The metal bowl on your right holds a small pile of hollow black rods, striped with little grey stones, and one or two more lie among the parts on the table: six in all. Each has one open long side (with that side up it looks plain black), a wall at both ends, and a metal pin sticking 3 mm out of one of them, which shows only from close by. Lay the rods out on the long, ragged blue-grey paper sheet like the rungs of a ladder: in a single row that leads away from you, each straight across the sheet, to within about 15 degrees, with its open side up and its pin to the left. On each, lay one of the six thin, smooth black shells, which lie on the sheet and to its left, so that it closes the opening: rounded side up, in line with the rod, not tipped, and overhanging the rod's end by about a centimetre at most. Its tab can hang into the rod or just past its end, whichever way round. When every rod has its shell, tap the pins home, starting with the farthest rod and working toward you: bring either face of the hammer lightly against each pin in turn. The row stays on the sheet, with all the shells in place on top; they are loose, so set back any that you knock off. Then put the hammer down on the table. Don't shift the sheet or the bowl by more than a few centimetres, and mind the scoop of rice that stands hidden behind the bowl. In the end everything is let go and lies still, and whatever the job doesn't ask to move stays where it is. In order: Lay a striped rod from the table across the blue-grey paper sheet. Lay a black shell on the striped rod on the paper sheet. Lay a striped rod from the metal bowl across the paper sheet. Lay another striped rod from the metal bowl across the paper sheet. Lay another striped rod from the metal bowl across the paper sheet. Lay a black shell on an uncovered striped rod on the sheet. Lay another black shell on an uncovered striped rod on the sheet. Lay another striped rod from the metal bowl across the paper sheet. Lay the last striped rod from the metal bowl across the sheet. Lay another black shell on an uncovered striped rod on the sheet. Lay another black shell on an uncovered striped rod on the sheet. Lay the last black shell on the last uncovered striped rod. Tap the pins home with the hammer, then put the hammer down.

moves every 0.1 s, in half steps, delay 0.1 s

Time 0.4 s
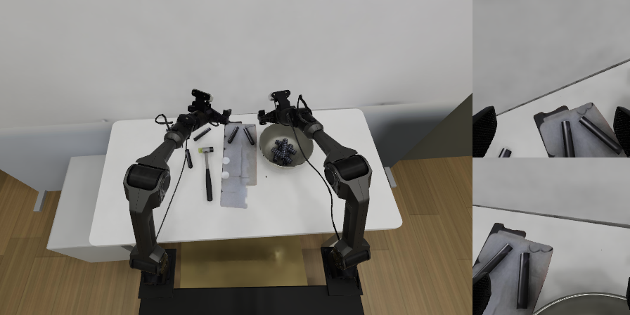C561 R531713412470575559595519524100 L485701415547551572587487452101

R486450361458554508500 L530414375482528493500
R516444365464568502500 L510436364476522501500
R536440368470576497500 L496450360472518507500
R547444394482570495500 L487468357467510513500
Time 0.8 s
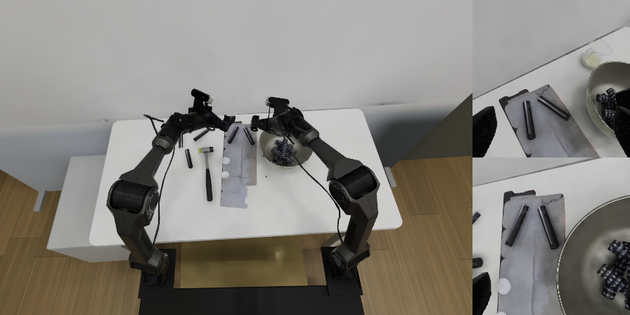C561 R529703390486586549597522488100 L488689394558558557578480441101

R550450418492560496500 L484480359465502518500
R536470454498536496500 L482484369467488524500
R523484479500518496500 L486486377469480529500
R510492492500506496500 L467474398481464529500
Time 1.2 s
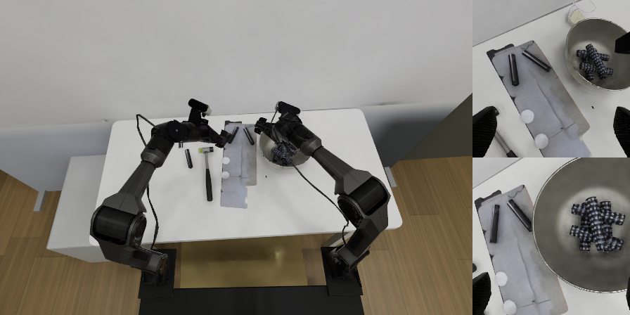C561 R534697380500588548590520462100 L485685372548575547583480447101

R506496496 L450462416491452528500
R506494498 L429438439507438520500
R506494498 L414422452519430515500
R506494500 L421418470526436505500
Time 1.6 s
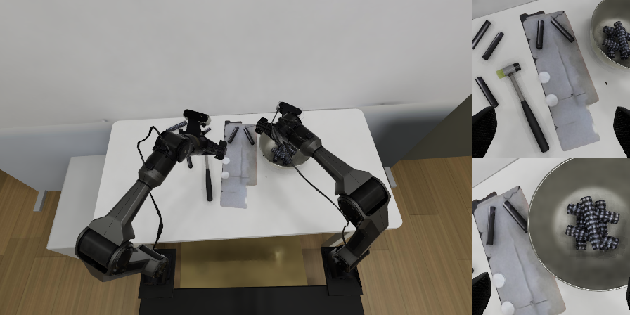C561 R535698380501588548590519462100 L476677360521580556596494474101

R504494500 L431422481528446499500
R504494500 L458446492520466497500
R504494500 L480468497512484497500
R504494500 L494482500506494496500
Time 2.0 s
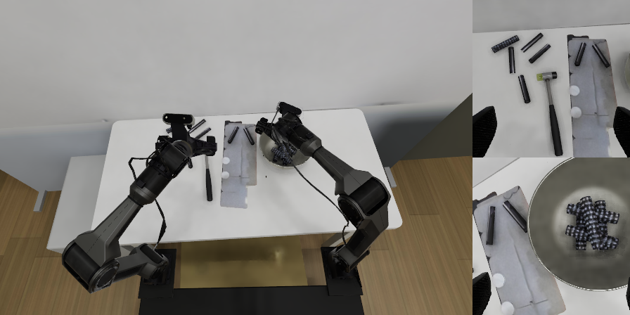C561 R535698380501588548590519462100 L467669358505573568600497497101

R504494500 L500486500
R504494500 L502486498
R502494500 L500486498
R500496500 L500486498
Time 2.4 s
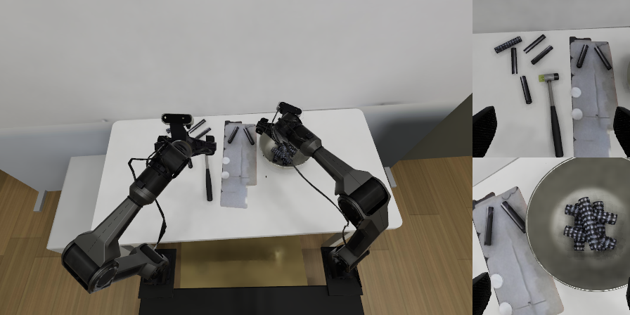C561 R535698380502588547591518462100 L467669358505573568600497497101

R500494500 L500488500
R500494500 L500488500
R500496500 L500488500
R500494500 L500488500
R500494500 L500488500
R500494500 L500488500
R500494500 L502490500
R500496500 L502492500
R500496500 L502494500
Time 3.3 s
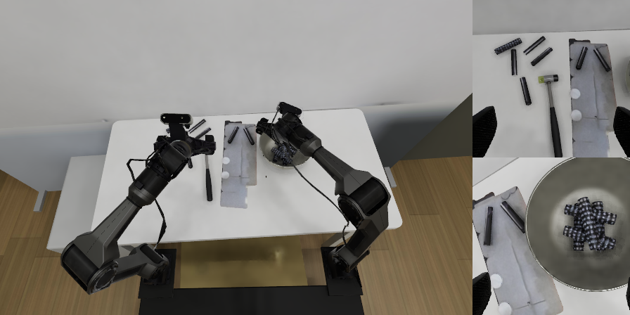C561 R535697380502588548591518462100 L467668358505573569600496497101

L502496500
L502496500
L502496500
L502496500
L502496500
L502496500
L502496500
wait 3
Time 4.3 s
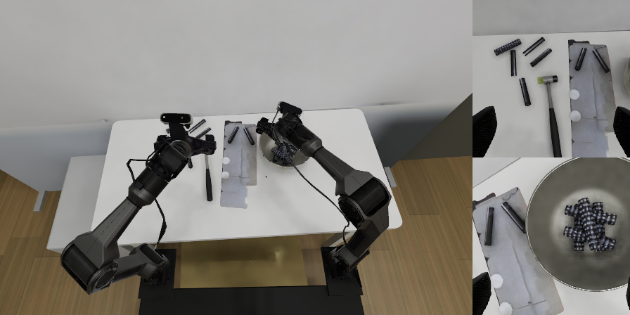C561 R535697380502588548591518462100 L467667358505572569600496497101

hold
L493520518489508512460
L486540535481516521460
L473576565467530530460
L464604584454540534480
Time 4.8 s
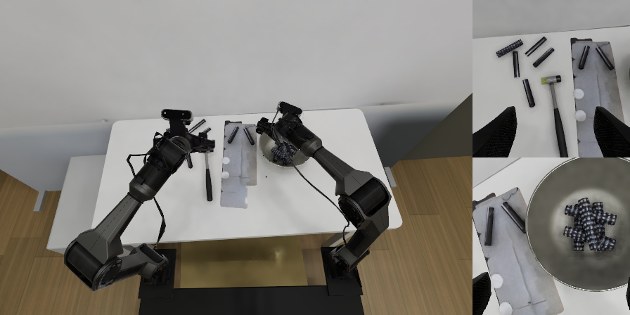C561 R535697380502588548591518462100 L465671363503577564599504491054

L452614594455550528492
L444612593457554520500
L430604589466554508500
L422596586474554499500
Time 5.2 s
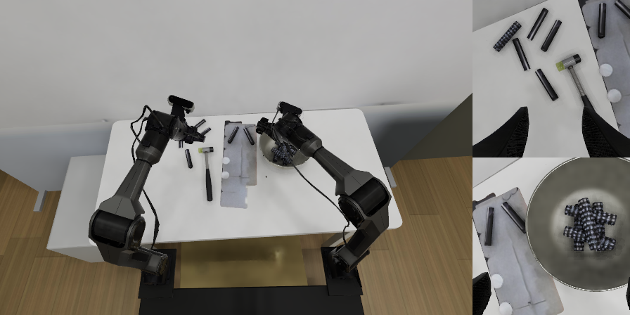C561 R535697380502588548591518462100 L455688379506590542592511463046

L418592584484554491500
L420590584493552488500
L432594589501552484500
L442598593509552480500
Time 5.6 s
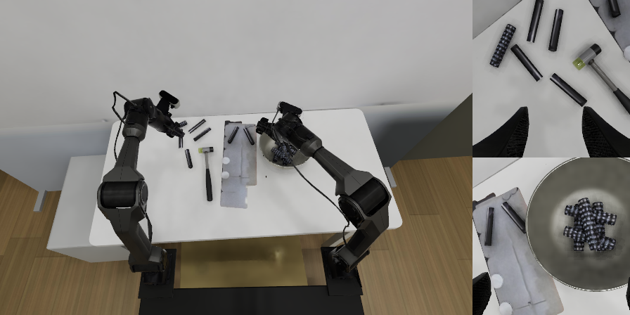C561 R535697380502588548591518462100 L440703393521592533579504438046

L442602591517550479500
L436602587523546479500
L424600581531540481500
L416596578537534482500
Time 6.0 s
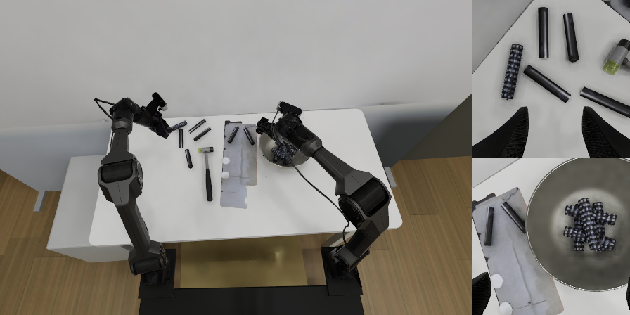C561 R535697380502588548591518462100 L430720408540585533560503420046

L427590567537524486500
L441584557533518489500
L476564543522510493500
L506546534512506495500
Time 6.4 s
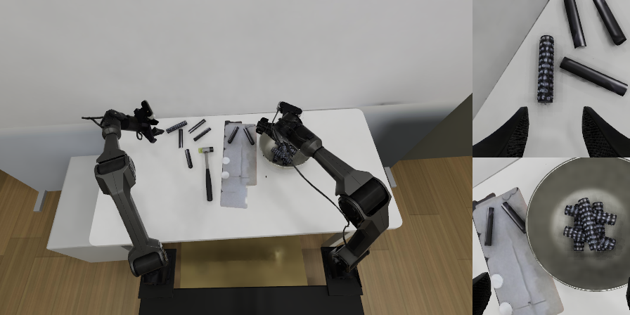C561 R535697380502588548591518462100 L419735417549576542550514415046

L515524521506502496500
L514510511
L508504506
L504504504
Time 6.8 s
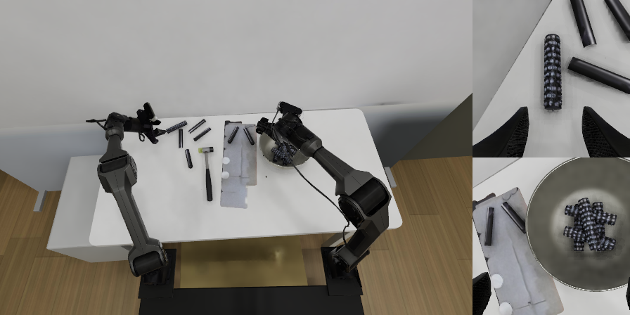C561 R535697380502588548591518462100 L420738419550576543549516414046

L504504502
L504504502
L504504502
L504504502
L504504502
L504504502
L504504502
L504504502
L502504500
L502504500
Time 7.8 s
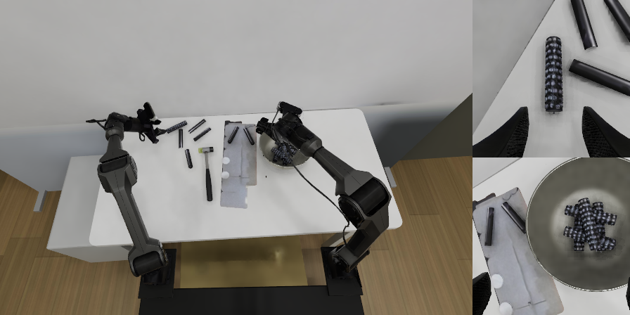C561 R535697380502588548591518462100 L421737420550575543550516415046

L500504500
L500504498
R493498528510492498460 L511526513
R487496557520482497460 L525550527
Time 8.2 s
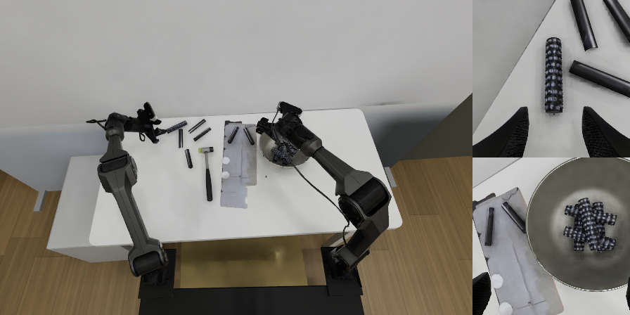C561 R535697381502587549591519462086 L421738420551574544550516415046

R471492599537464490460 L534560534
R460492630549450482474 L538560534
R449486644557440477487 L531544527
R443478644561436473500 L521530523
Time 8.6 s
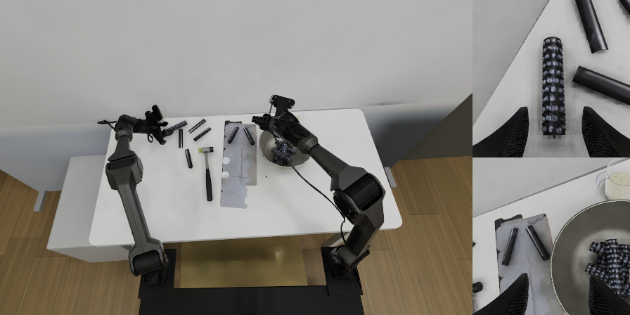C561 R529696398493574567598519490041 L427748425551575543548516414046

R438474629563434471500 L513518515
R435472615564432469500 L508510510
R430474595564432467500 L504506506
R428478581564434465500 L502502504
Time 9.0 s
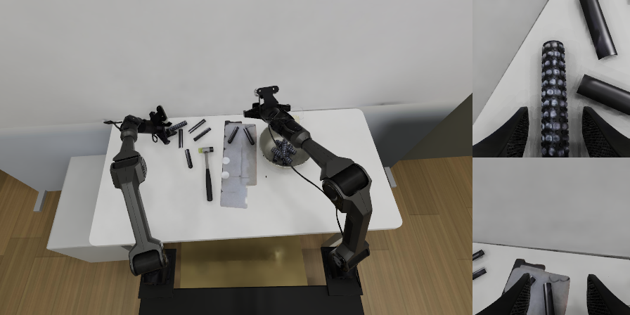C561 R518693416473551582595500531041 L428751427551575543549516414046

R427484561566436467500 L502502502498498498468
R426488547566436467500 L502502500498498498468
R427494529566436467500 L502502500498498498482
R427498515566434469500 L502502500498498500494
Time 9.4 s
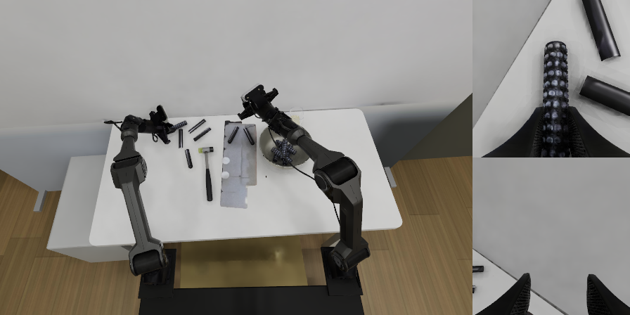C561 R506693424449529581575469558041 L428751427551575543549516414020

R430508495565434471500 L502502500498498500494
R435514479565434473500 L502502500498498500494
R444524461567434477500 L494490496498498500504
R450528448567434483500 L488478491
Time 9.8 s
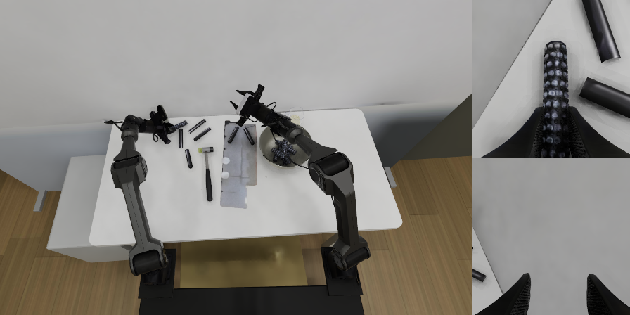C561 R495696421423513563543437565041 L429751427551575543550516415020

R463536432567434487500 L475456477498498498500
R474542419566434493500 L464436462496496496500
R473536425556442499500 L492424460487482481500
R471530433548452502500 L524422461476470465500
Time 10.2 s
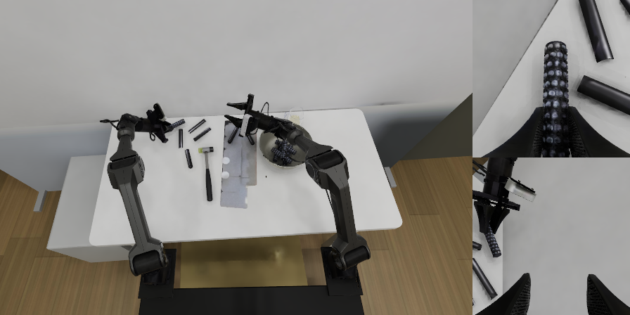C561 R489702410406502535518417553041 L426745425551574544552515416020

R468514464528472503500 L562424469464458450500
R466502488514486503500 L591426474457454440500
R478496505504496502500 L603426473453454438500
R486498503 L603426471451454438500
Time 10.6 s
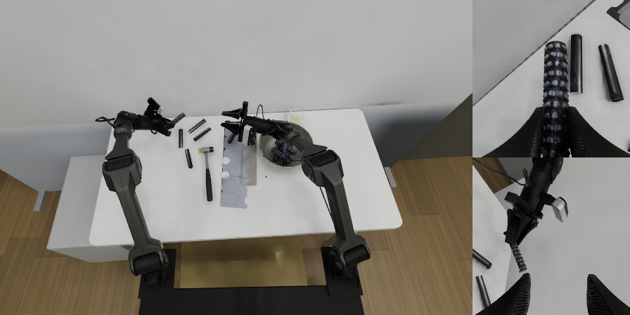C561 R484704404402497518510409540041 L436731421559568544572481434020

R494502506 L598428466447454437500
R498506508 L594428462445456437500
R500504508 L590430458443458437500
R502504510 L590430456443460439500
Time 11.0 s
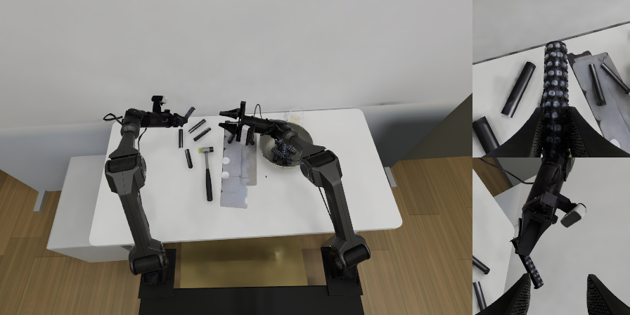C561 R483704403402497517510409540041 L451720416568560543573441466020

R502504510 L588432452441462441500
R500504510 L586434450439462441500
R500504508 L583436446437464441500
R500504508 L579436444437466441500
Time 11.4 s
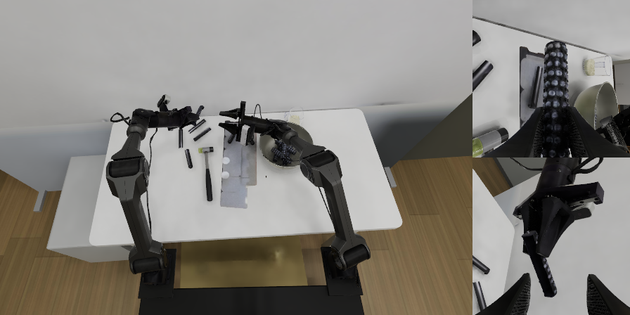C561 R483704403402497517510409540041 L464711411574552542557418501020

R502504508 L564446451446474451500
R502504510 L552456458456480460500
R502504510 L531472471473490477500
R500504508 L515486481485496487500
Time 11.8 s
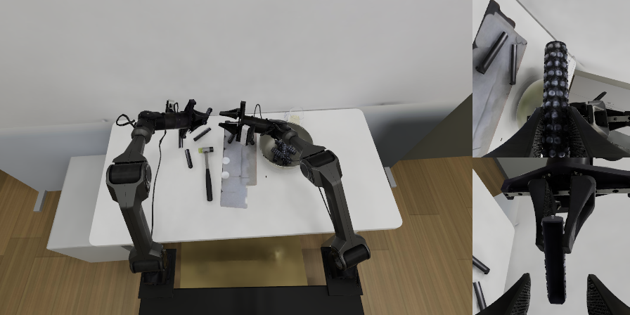C561 R483704403402497517510409540041 L473703405580544541533411533020

R500504508 L507492486494500496500
R500504508 L505494488
R502504510 L505494488
R502504510 L504494490
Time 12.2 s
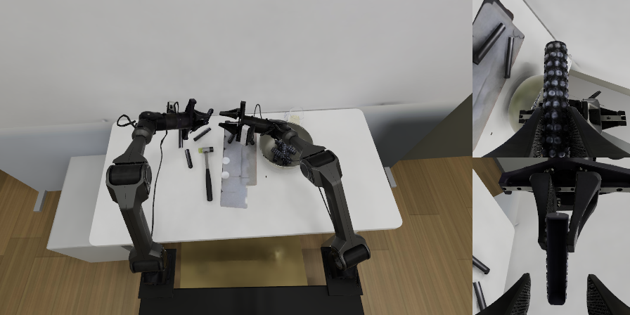C561 R483704403402497517510409540041 L474702404580544541529412537020

R502504508 L504494490
R500502508 L504494490
R500502508 L504494490
R502502508 L504494490
R502502508 L504496490
R502502508 L502498492
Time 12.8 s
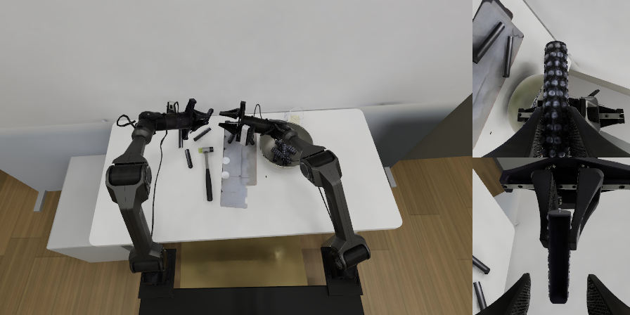C561 R483704403402497517510409541041 L475702403580544541529412537020

R500502506 L502500496
R500502506
R500502506
R502502508
R502502508
R477500513
R453498518502502502500 L500500500
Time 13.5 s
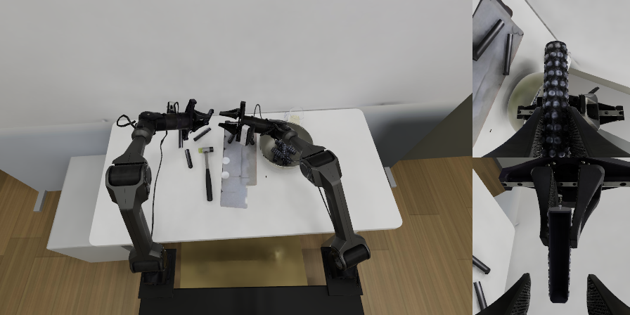C561 R482704404402496517510409541041 L475702403580543540529412537020

R445498517
R445500511
R464502508
R480502509
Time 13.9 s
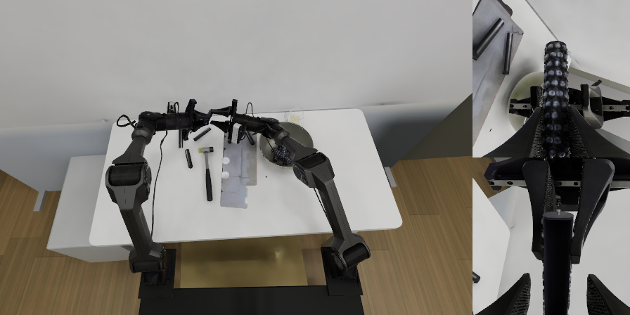C561 R474704406402495517511409539041 L475702403581543540529412537020

R492504508
R498504508
R500504506498502500473
R500502506498502500473
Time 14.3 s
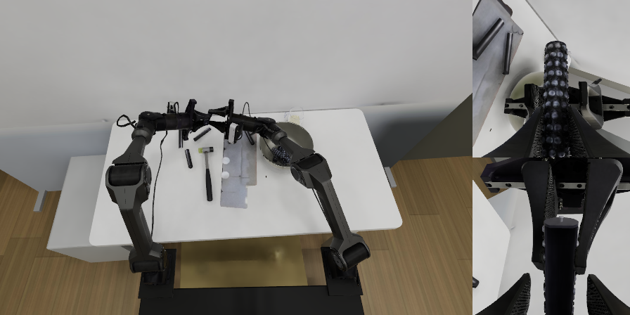C561 R472704406402495517511409540036 L475702403581543540529412537020

R500504506498502498484
R500504506498502500485
R502504506498502500485
R502504506
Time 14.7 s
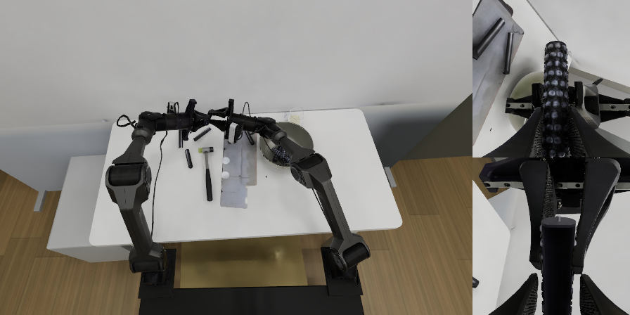C561 R472704406402496517511409540030 L475702403581544540529412537020

R502504506
R500502506 L500500502502498500516
R500504506 L500500502502500500516
R500502504 L500500502502500500515
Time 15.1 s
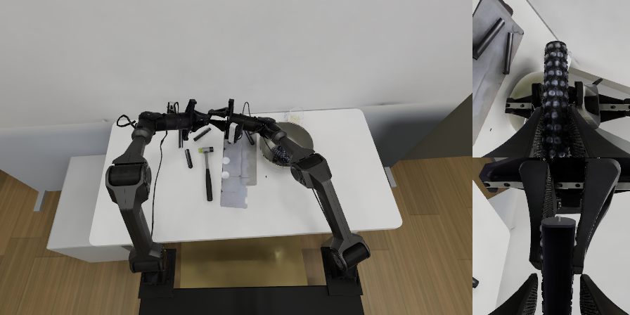C561 R472704406402495517511409540031 L475702403581543540529412537020

R500504504 L500500502502500500515
R500504504 L500500502502500500515
R520504503 L500500502502500500515
R538506502 L500500502502500500515
R568508501500506498490 L500500502502500500515
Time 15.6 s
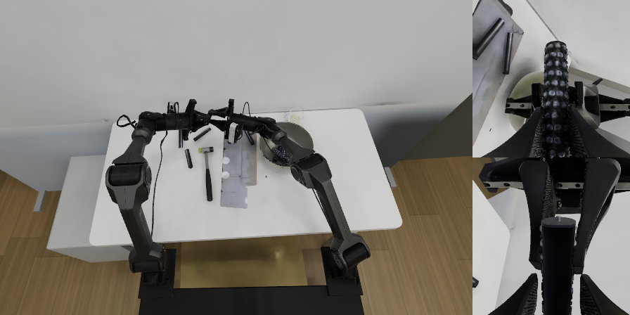C561 R473704406402496517511409540031 L476702403581543540529412537021

R594510500500510498490 L496500502502498502515
R574512535496532490490 L472498503502496504515
R551514574493552484490 L441496511502492506515
R541526604485574473490 L428518495503496526515
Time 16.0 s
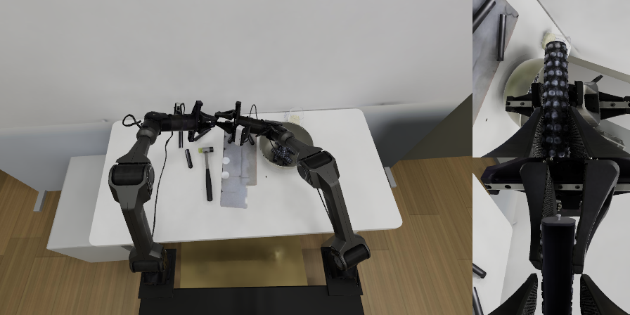C561 R478703403402498521511409540031 L481701400584542534529411536021

R548538626476590465490 L429544475500500546514
R576560624466596458490 L441570443501510570518
R574562584460586460492 L460588420500520582506
R555556521454568462493 L462588416504526586500
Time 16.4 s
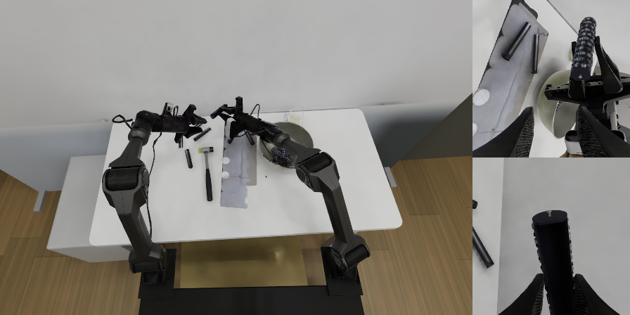C561 R485712420423522560511412546022 L469707396572560535551420532038

R537562476450556462493 L456576422510528587500
R539570436442548459490 L445554437518530585500
R546578410436542457490 L438538449522532583500
R547576382434532457490 L438518461528534581500
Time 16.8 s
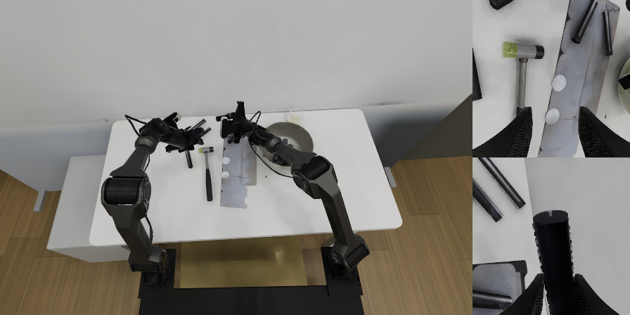C561 R493724414458560568511428569022 L461718382539588528590457510040

R544568364434524461490 L437506471530536577500
R539554354436516463490 L451494482529532563500
R535542349438510465490 L462490490526528549500
R531528343439506469490 L480492497517516529500
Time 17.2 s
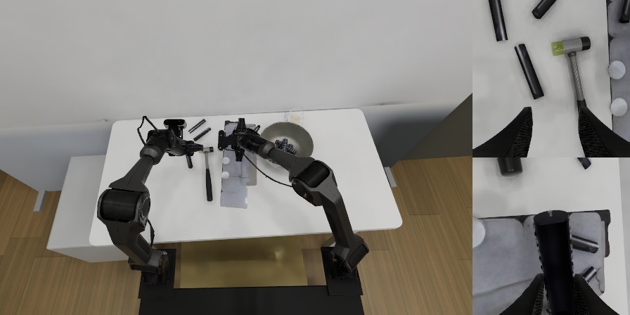C561 R499733395479585549508452587022 L453718377514592535599490488040

R529520341441502471490 L492496502509508514500
R529512349445498473490 L498500502506500504500
R527508357449494476490
R521514401465494482490
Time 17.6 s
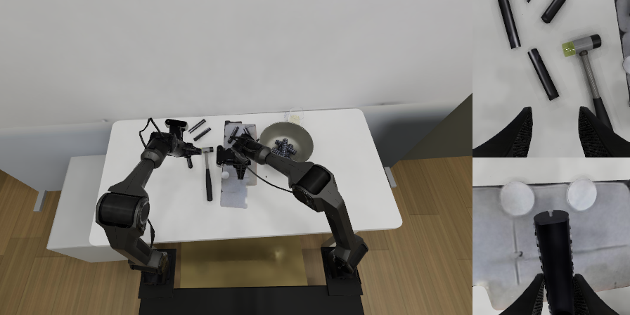C561 R503736370495598520506481598022 L451717377508592539598499482040

R513522441478496489490
R507516472490496496490
R507508488494498498490
R506506492
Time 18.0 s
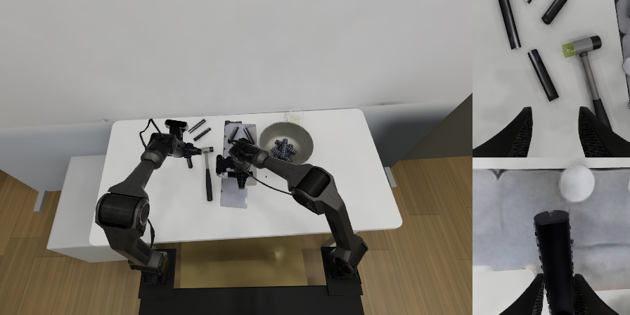C561 R504738361500600509503491600021 L451718377508591540599499483040

R504504492
R504504494
R504504494
R504504494
R504504494
R504504496
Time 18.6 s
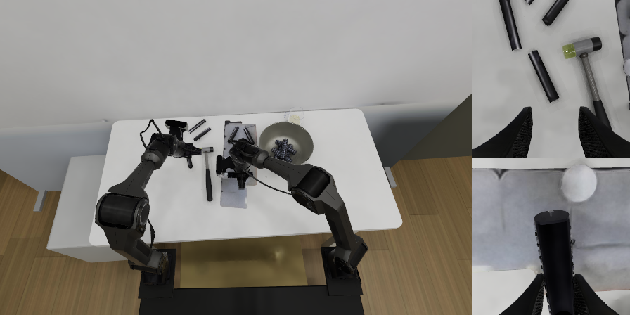C561 R504738360500600508503492600021 L451718377508591541599499483040

R502502498
hold
hold
R502512498518508495490 L513498519500504502505
R500524496539516490490 L528498537500506500505
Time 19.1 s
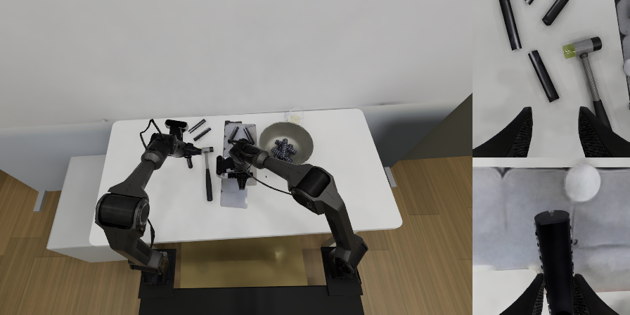C561 R505739359501600508503492600021 L452717378508591541599499483042

R498528498547518488504 L555500569498510500500
R492522504548516492500 L574506588496512500500
R493522516534510498490 L588514592496514502500
R499526524520508501490 L596522589496514502500
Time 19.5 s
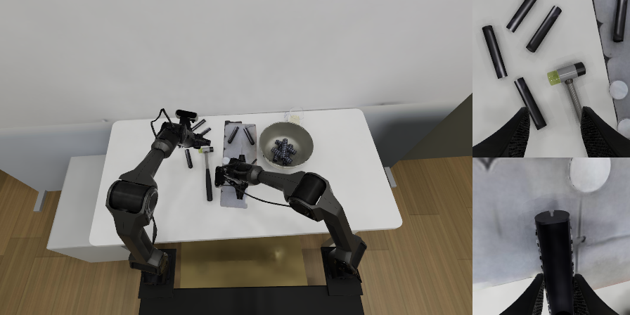C561 R506745358510596528509471595021 L461717389510590541597499477044

R501526524510504502490 L600530581496516502500
R501526520506502500504 L603536575496516502500
R501518514 L605544565496516502500
R501508512504500500490 L607550557494514502500
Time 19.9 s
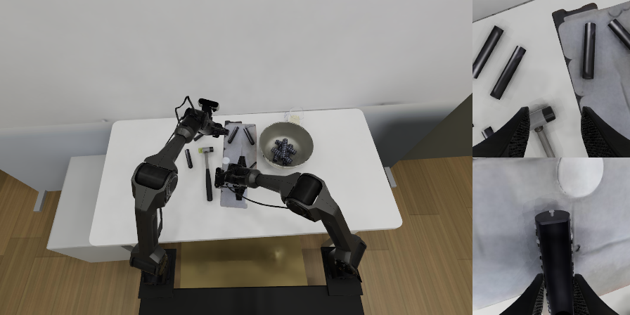C561 R506748360511594533511466593021 L478722404514591540595500468044

R500502510502500502514 L590558544494512502500
R500502508502500502510 L570562535496508502500
R500502508502500502505 L537554524
R500502506 L515544519
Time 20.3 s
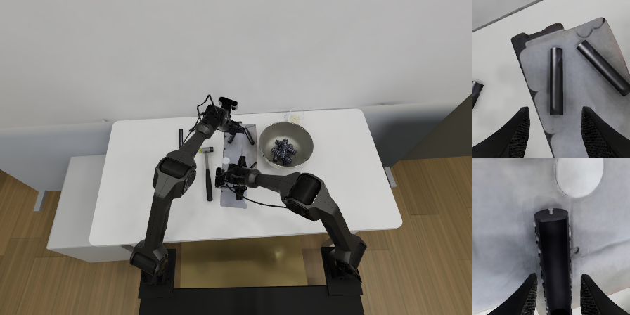C561 R506749360511594533511466593031 L494732412516591538592500461044

R498486504 L503526512
R498470502 L500510508
R511440515504518508500 L498502504
R525412531507536516500 L498500504
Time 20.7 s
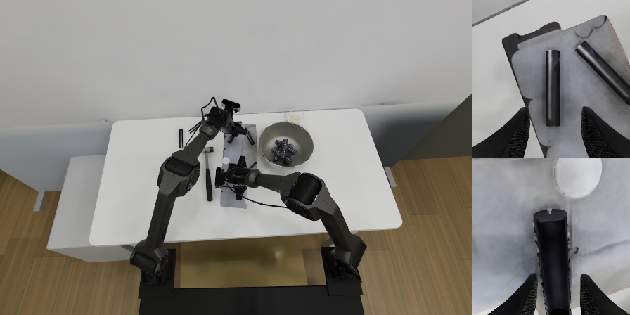C561 R506748360511594533511466593031 L495735412516592537592500461044

R546390550509560528515 L498502504
R559382561510576535515 L498502504
R571380561512584539508 L498500504
R578382556512586539500 L498500504
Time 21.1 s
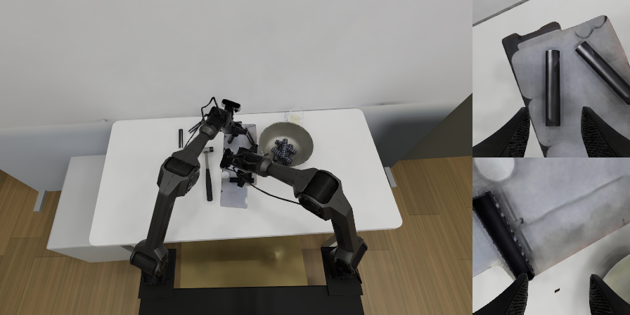C561 R514730369508594534549467580045 L495735412516592537592500461044

R582400548508588538500 L498502504
R584416542506588536500
R586454538501588532500 L498500504
R586482536497590530500
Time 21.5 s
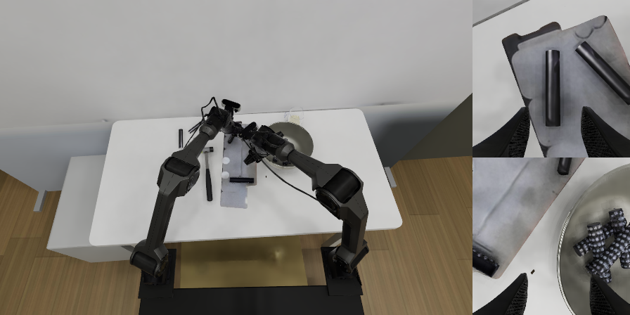C561 R526718376507594534583476550045 L495735413516592537592500461044

R587500532495590528500 L498502504
R587506530495590526500
R573518527495576522500 L498502504
R559528525495562516500
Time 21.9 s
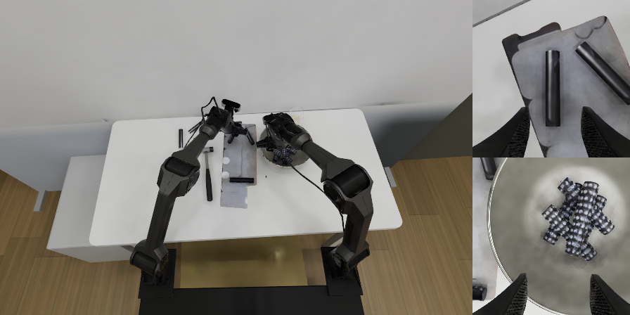C561 R542718381509596526600491499045 L495735413516592537592500461044

R533536520498536510500 L498502504
R515538515500518504500 L498502504
R503526512502506502500 L498502504
R502516508
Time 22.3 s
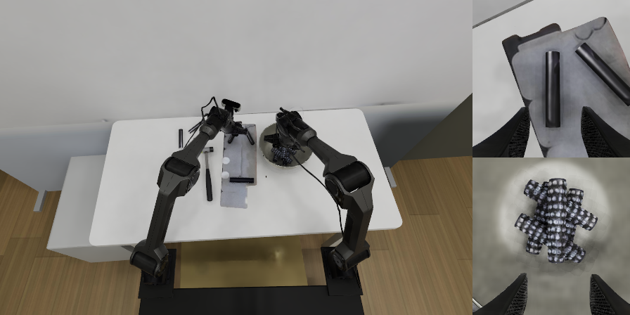C561 R546723383510597522599494485045 L495735413516591537592500461044

R502508506 L496502500
R502504506 L496502498
R502504506
R502502506
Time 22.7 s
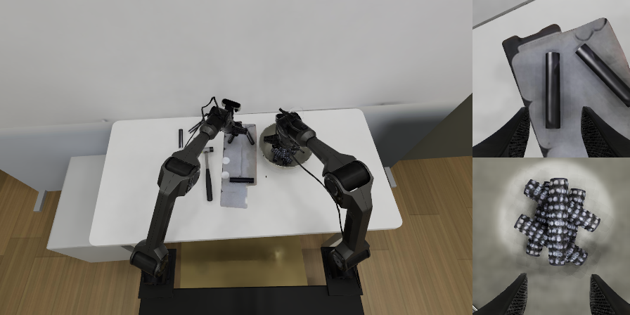C561 R546724383509597523599494485045 L495735413516591537592500461044

R502502506
R502502506
R502504506
R502504506
R502502504
R502502504
R502502504
R502502504
R502502504
R502502504 L503530512
R502502504 L507560524
L509574530
